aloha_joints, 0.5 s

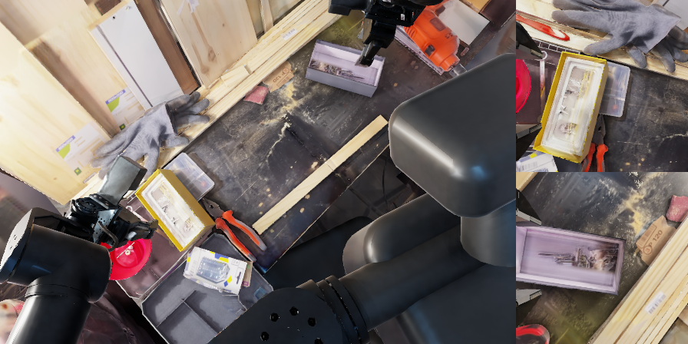R joints -69 -48 80 -102 -62 78 12, 437 -226 117, 8 11 -99, 82 -58 0, 69. L joints -84 103 -106 -130 36 41 -40, 291 392 152, 17 -29 -94, -87 -49 0, 69. Camera 63 232 956, 24 -12 -96, -44 -90 0
[-1.458, 1.789, -1.856, -2.272, 0.625, 0.719, -0.694, 0.65, -1.209, -0.845, 1.398, -1.779, -1.086, 1.361, 0.206, 0.65]

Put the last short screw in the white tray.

done
